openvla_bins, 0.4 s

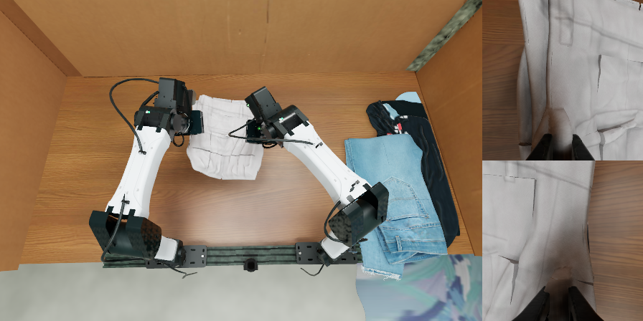R 50 -81 786, -19 1 98, 98 4 19, 9. L -144 -113 776, 19 -10 98, 98 -5 -19, 9. Camera 912, -1 -35 -94

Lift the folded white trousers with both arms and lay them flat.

162 122 132 128 127 125 0 162 124 132 127 125 125 0
